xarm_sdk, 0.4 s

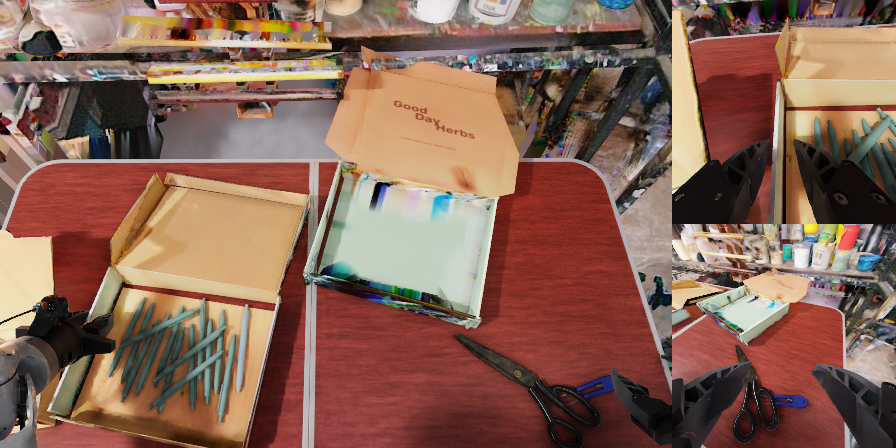R 250 -416 166, 75 29 -59, 35 -94 -1, 79. L 367 395 31, 65 -10 -75, -16 -99 0, 26. Camera 103 -4 835, 48 0 -88, 0 -100 0
right.set_servo_cartesian([249.9, -415.9, 165.9, -178.9, -53.8, 19.6])
right.set_gripper_position(850)
left.set_servo_cartesian([367.1, 395.3, 30.7, -179.7, -41.0, -9.3])
left.set_gripper_position(283)

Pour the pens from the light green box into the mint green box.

left.set_servo_cartesian([366.4, 395.5, 27.2, -179.9, -41.0, -9.1])
left.set_gripper_position(239)
